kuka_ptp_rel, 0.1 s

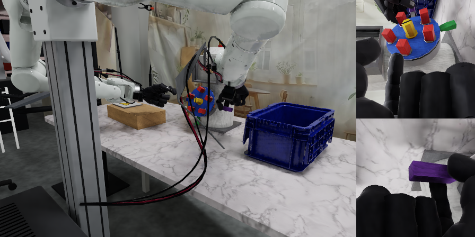R joints -17 -42 -12 -88 9 21 4, 528 -138 130, -17 62 -77, -93 15 33, 12, tips -7 -146 192, 0 -157 183, -30 -138 94, -13 -136 83, 2 -128 80. L joints 90 -56 -60 -95 -26 -2 1, 450 65 183, 9 -93 35, 82 -12 -55, 21, tips -30 153 183, -20 170 179, -29 139 86, -18 136 76, 1 130 70. Camera -291 -662 371, 70 65 -29, 68 -73 0

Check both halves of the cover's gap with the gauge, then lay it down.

R: PTP_REL {A1 -0.02, A2 -0.36, A3 0.06, A4 0.02, A5 0.07, A6 0.33, A7 -0.02}
R: GRIP(0.0)
L: GRIP(23.5)
